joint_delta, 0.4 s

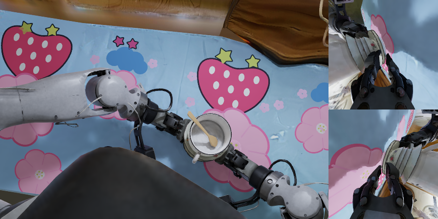R joints -44 -39 7 -86 -145 9 -33, 326 -73 58, 6 86 -51, 4 51 86, 12. L joints 67 -53 -36 -87 163 -1 35, 322 31 58, 15 -85 -51, -9 50 -86, 12. Camera 185 10 1053, 15 10 -98, 55 -84 0

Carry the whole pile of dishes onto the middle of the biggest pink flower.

R512507508588520565428488 L421426577575481490463488
